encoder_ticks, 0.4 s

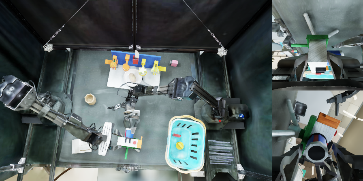R joints -11 44 -1 87 94 -66, -130 9 119, -100 9 0, -3 -37 93, 60. L joints -29 2 28 23 30 140, -179 56 133, -8 -56 -83, 99 -12 -2, 40. Camera -192 -20 1043, 30 0 -95, 3 -100 1
1918,2546,2039,3035,3116,1297,60,1718,2067,2367,2314,2389,3640,40

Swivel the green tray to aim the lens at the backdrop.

1891,2553,2030,3024,3130,1299,61,1731,2080,2371,2308,2394,3636,0
